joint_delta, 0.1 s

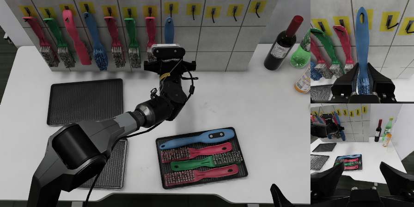R joints 7 1 -29 4 64 0, 102 -283 259, 86 16 -48, 13 -99 -10, 99. L joints -48 125 -93 -85 -47 67, 501 -7 214, 96 2 -28, 2 -100 -2, 22. Camera -6 -2 853, 46 4 -89, 3 -100 -3

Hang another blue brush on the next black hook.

L500500500504500495478
